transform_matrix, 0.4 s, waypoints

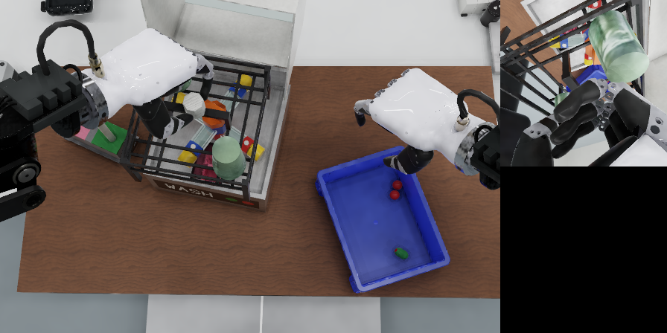R 390 -134 259, -14 47 -87, 80 57 18, 51, tips -57 105 188, -62 177 204, -63 120 151, -83 124 141, -103 129 132. L 414 94 315, -20 -50 -84, 84 -53 11, 23, tips 36 115 188, 39 175 198, 43 127 147, 64 131 139, 85 135 132. Camera 159 4 976, 26 3 -96, 2 -100 -3
right matrix: -0.582 0.800 -0.143 0.390 0.673 0.573 0.467 -0.134 0.456 0.176 -0.872 0.259; gripper: 0.051; thumb: -0.057 0.105 0.188; index: -0.062 0.177 0.204; middle: -0.063 0.120 0.151; ring: -0.083 0.124 0.141; little: -0.103 0.129 0.132
left matrix: 0.506 0.838 -0.205 0.414 0.682 -0.534 -0.500 0.094 -0.528 0.113 -0.841 0.315; gripper: 0.023; thumb: 0.036 0.115 0.188; index: 0.039 0.175 0.198; middle: 0.043 0.127 0.147; ring: 0.064 0.131 0.139; little: 0.085 0.135 0.132

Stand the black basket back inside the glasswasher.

right matrix: -0.582 0.801 -0.143 0.390 0.673 0.573 0.468 -0.133 0.456 0.176 -0.872 0.260; gripper: 0.048; thumb: -0.056 0.106 0.188; index: -0.061 0.178 0.204
left matrix: 0.510 0.834 -0.208 0.437 0.677 -0.539 -0.500 0.085 -0.530 0.114 -0.840 0.297; gripper: 0.000
